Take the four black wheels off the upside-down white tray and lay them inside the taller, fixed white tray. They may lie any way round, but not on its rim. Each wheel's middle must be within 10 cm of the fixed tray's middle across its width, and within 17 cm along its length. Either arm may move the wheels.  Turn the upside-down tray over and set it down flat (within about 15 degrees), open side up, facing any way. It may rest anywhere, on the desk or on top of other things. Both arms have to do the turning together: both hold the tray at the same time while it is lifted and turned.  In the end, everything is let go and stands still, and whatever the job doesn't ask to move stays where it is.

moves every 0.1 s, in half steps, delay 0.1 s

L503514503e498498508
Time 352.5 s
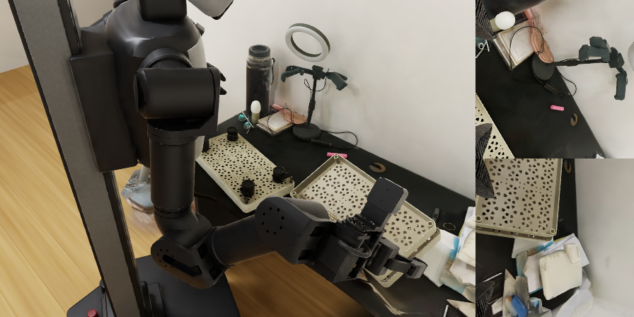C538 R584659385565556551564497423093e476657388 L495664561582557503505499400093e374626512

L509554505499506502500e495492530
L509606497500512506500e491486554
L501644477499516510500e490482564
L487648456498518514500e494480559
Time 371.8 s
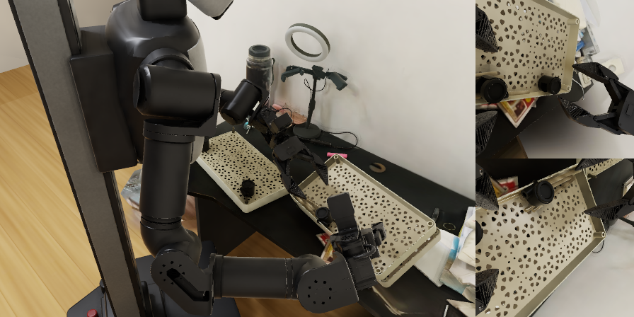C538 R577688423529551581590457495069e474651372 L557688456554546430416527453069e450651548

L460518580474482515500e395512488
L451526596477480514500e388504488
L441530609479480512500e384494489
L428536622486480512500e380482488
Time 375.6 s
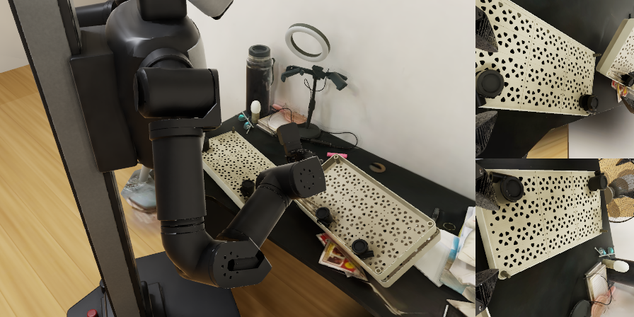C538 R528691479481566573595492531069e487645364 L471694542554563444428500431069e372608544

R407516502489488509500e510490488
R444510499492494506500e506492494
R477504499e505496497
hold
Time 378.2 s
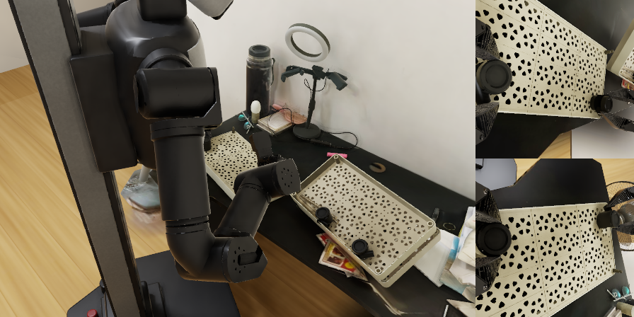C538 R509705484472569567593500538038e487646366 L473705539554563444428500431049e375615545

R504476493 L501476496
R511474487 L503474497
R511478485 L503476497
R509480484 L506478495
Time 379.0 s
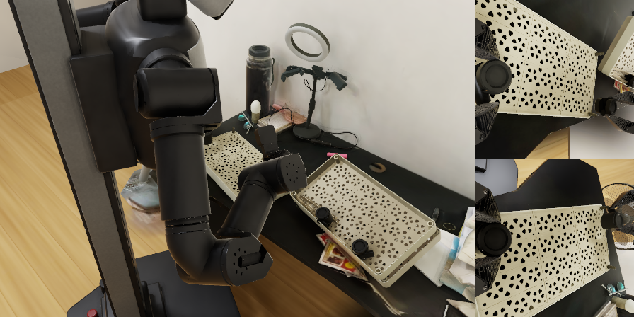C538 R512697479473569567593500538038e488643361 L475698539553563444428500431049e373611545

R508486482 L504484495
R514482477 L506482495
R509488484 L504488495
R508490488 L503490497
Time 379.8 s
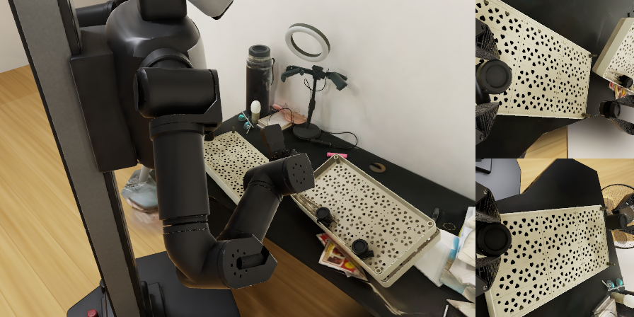C538 R515693473473569567593500538038e489639357 L476694538553563444428500431049e373610545

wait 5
R510496501501502498490e498500499
R535490501506506494490e490502499
R570482497514510488490e479504500
R602480482518518483490e467506498
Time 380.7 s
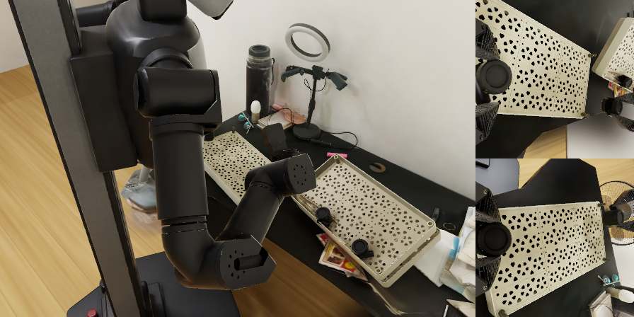C538 R521690474477566572593494535038e486640357 L476694538553563444428500431049e373609545

R623476461519524479490e459506498
R631474438520526477490e453504498
R632474414516528476490e449502496
R620478393512528474490e449500496
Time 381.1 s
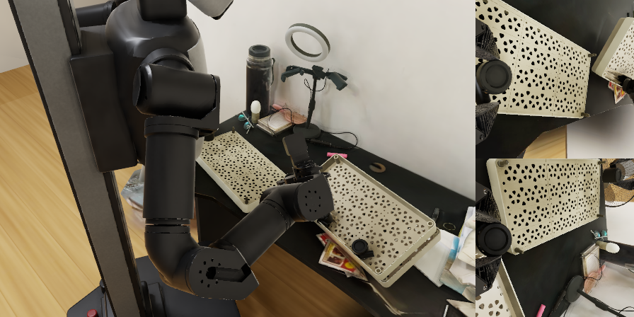C538 R543685465497558582595476521038e479640357 L476694538553563444428500431049e373609545

R601480385510526476490e449496495
R578488386505524478490e454494494
R555490404503520484490e463494497
R530496438500514492490e475496499
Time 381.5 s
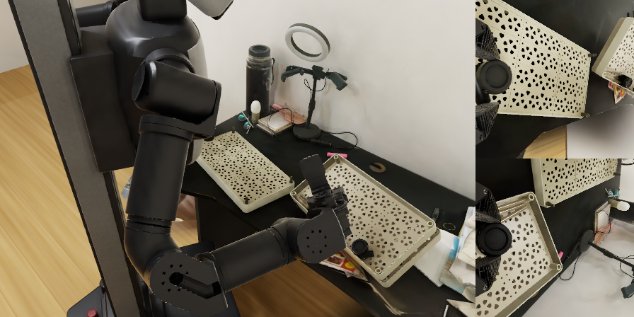C538 R561680445519551584591459504038e471640356 L476694538553563444428500431049e373609545

R515498473501506498490e490498499
R504500493
hold
hold
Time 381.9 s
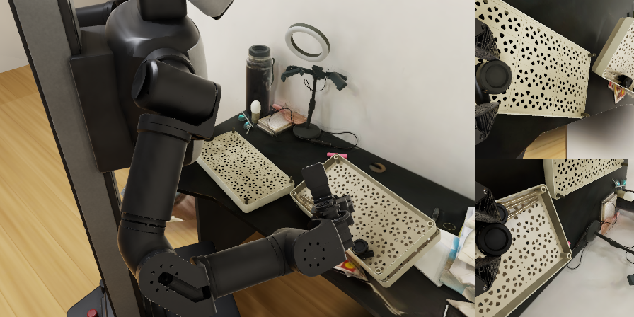C538 R563680439523550583590457501038e468639356 L476694538553563444428500431049e373609545

hold
L499500504e501500503
L501502511504502501490e504494514
L504504522508506502490e511488531
L508506536511508504490e520480550
L513506546515510507490e528474563
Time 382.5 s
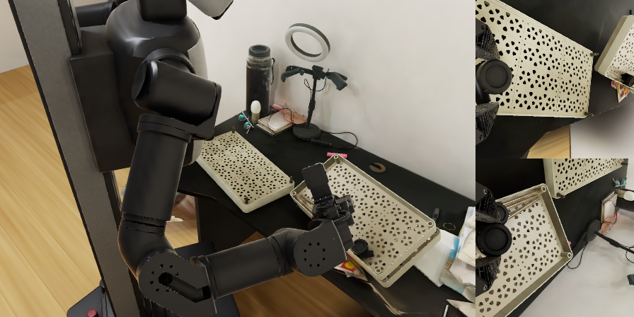C538 R564680439523550583590457501038e468639356 L476694540551565444426501433049e374608549

L518506550518514508490e537468575
L532504552519518506490e549464583
L543502549522520505490e564462589
L557502545522522503490e577460589
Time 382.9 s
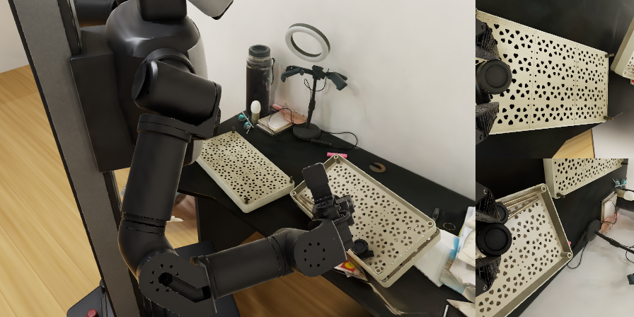C538 R564680439523550583590457501038e468639356 L481695549543574448420504441049e383602563

L569498534523524501490e592462588
L583498522523526501490e606464582
L598496501520530498490e621468576
L611496480519532493490e635474565
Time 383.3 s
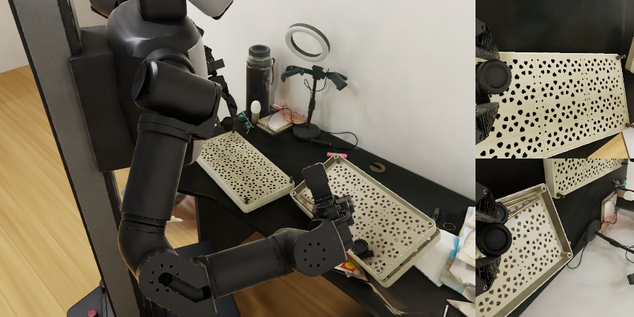C538 R564680439523550583590457501038e468639356 L495695554534581453411511456049e402594580

L616498459517532493490e643480551
L618498430511532491490e648488536
L620496404508532488490e651496520
L612496382506532487490e650502503
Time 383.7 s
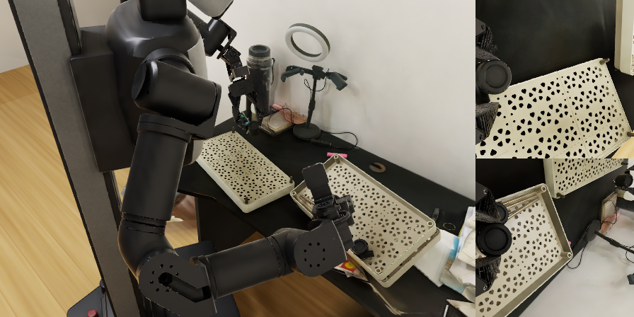C538 R564680439523550583590457501038e468639356 L518695544528584454405519477049e430591589

L605492361502532486490e648508488
L591492344498530485490e640514475
L575490335496530486490e631520464
L558488328493528487490e619522454
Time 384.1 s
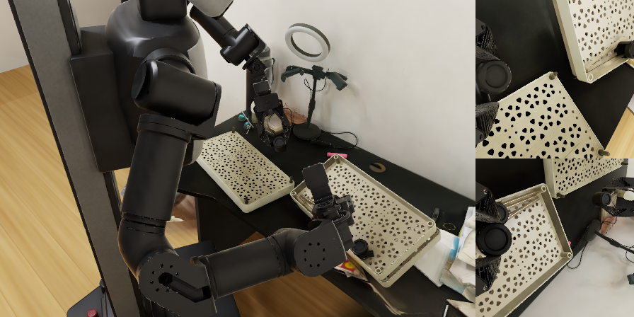C538 R564680439523550583590457501038e468639356 L537694516526582450404529497049e458593587

L547484330491524489490e607524448
L530480338490522491490e593524445
L521478352490518491490e578522447
L512478369490516491490e562518450
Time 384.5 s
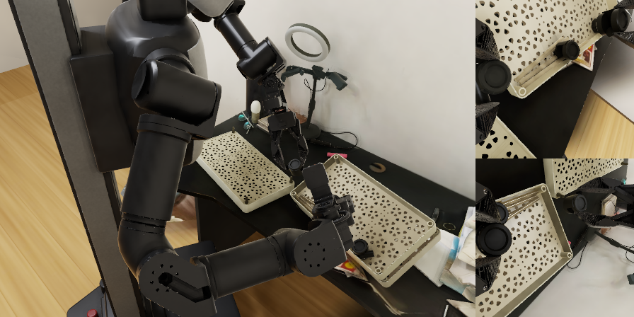C538 R564680439523550583590457501038e468639356 L545692484523577441407535511049e478597577

L506480393490512493490e549516459
L503484423493508496490e533512468
L504490455497504497490e521506481
L506492481e509502490
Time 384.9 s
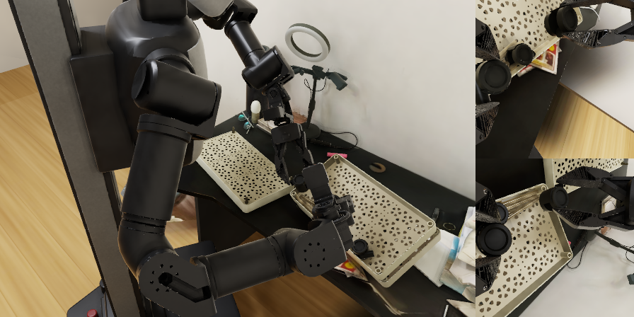C538 R564680439523550583590457501038e468639356 L545689465521573435409539516049e487600570

L506496494
L505496497
L503496497
L505496497
L505496497
L505496497
L505496497
L505496497
L503496497
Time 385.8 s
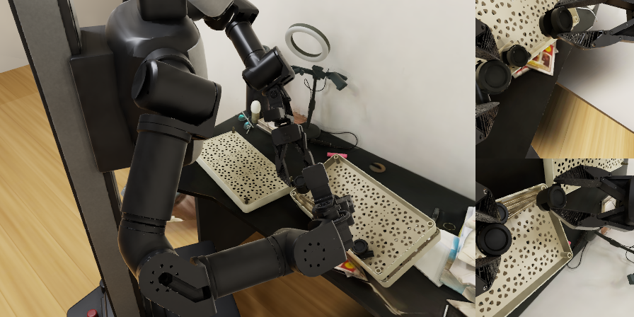C538 R564680439524550583590457501038e468639356 L546688464521573435410540516049e488601569

hold
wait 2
R503506497 L505504497
R508512496 L509508497
R511522493 L514514496
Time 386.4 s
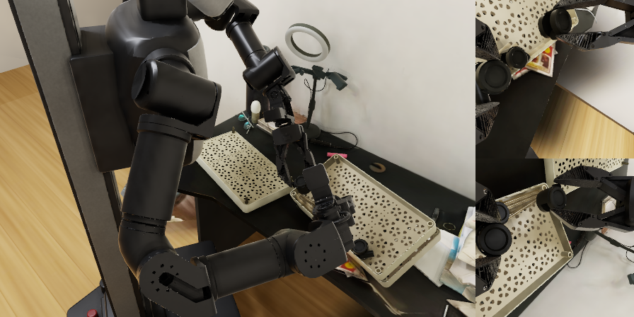C538 R564680439524550583590457500038e469640356 L546688463521573435410540516049e488601568

R511526493 L516518497
R511528491 L514518494
R513526492 L514518494
R513526492 L514518494
